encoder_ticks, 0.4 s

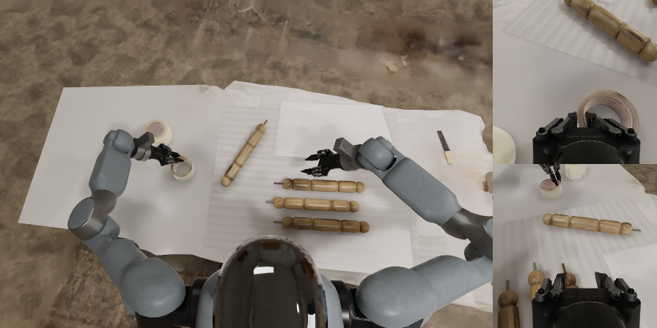R joints -13 30 -40 101 40 -33 -40, 473 -131 184, 22 61 -76, 94 -34 0, 46. L joints 20 -41 29 -42 -20 -3 67, 566 370 38, 20 -54 -82, -94 -34 0, 16. Camera -1 0 1277, 40 7 -91, 3 -100 -6
1900,2389,1590,3194,2503,1676,1598,46,2277,1586,2380,1569,1823,2013,2807,16

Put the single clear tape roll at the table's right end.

1927,2469,1567,3219,2489,1579,1627,46,2278,1647,2368,1382,1806,2142,2789,0
